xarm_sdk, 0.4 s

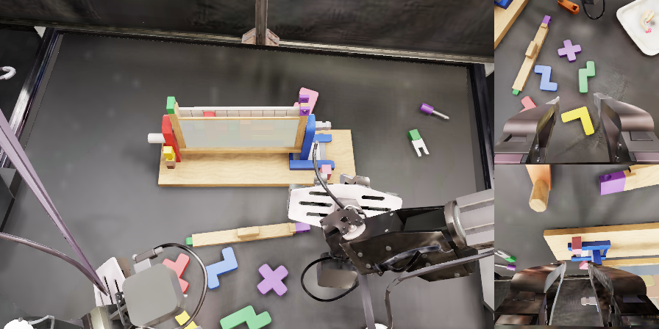R 111 -140 77, 66 5 -75, -5 100 3, 26. L -115 47 122, 27 -54 -80, -87 -50 4, 39. Camera -168 -42 699, 42 5 -90, 11 -99 -1
right.set_servo_cartesian([111.4, -140.4, 77.0, 177.5, 41.4, -179.0])
right.set_gripper_position(302)
left.set_servo_cartesian([-115.3, 46.7, 122.4, 176.9, -37.2, -58.3])
left.set_gripper_position(462)

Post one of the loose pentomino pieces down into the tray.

right.set_servo_cartesian([111.4, -140.4, 77.0, 177.6, 41.5, -178.9])
right.set_gripper_position(301)
left.set_servo_cartesian([-126.3, 37.7, 71.4, 180.1, -39.2, -59.2])
left.set_gripper_position(470)
